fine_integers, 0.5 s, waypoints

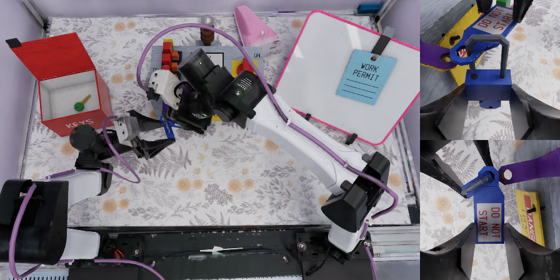R 297 75 209, 14 61 -78, 97 -22 0, 33. L 291 127 144, 31 -95 -1, -95 -31 0, 42. Camera 22 27 893, 31 -1 -95, -3 -100 0
29689,7456,20881,-20554,-16379,-7262,3289,29138,12662,14376,14405,-10536,14343,4169

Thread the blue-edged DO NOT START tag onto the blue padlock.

30245,7274,21056,-20354,-16359,-7241,2287,30289,12580,14811,14371,-10570,14450,3014
